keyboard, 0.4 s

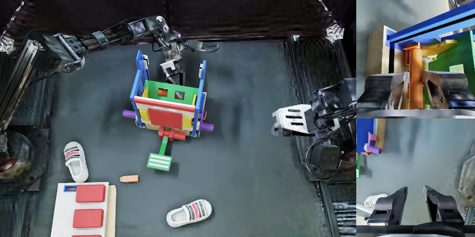R 249 654 241, -29 96 -1, 95 29 7, 29. L 0 762 403, 35 52 -78, -12 -80 -59, 19. Camera 837, -1 92 39, 100 1 0

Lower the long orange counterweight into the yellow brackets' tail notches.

L> f3 w3 k1 e1 j1 x19
